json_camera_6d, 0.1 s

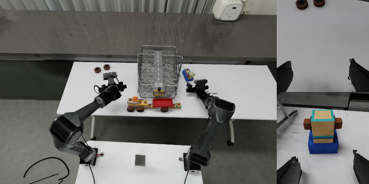R 398 -63 1098, -16 -58 80, 98 -16 9, 71. L -157 -32 910, -18 -17 97, 97 -17 15, 74. Camera 938, -1 -53 -85
{"right": {"position": [0.398, -0.063, 1.098], "rotation": [-0.076, -0.798, -0.597, 0.984, -0.158, 0.086], "gripper": 0.071}, "left": {"position": [-0.157, -0.032, 0.910], "rotation": [-0.139, -0.972, -0.192, 0.973, -0.170, 0.154], "gripper": 0.074}}

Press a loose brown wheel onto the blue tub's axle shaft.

{"right": {"position": [0.396, -0.075, 1.086], "rotation": [-0.081, -0.768, -0.635, 0.982, -0.171, 0.081], "gripper": 0.072}, "left": {"position": [-0.172, -0.066, 0.930], "rotation": [-0.172, -0.961, -0.218, 0.970, -0.203, 0.131], "gripper": 0.073}}
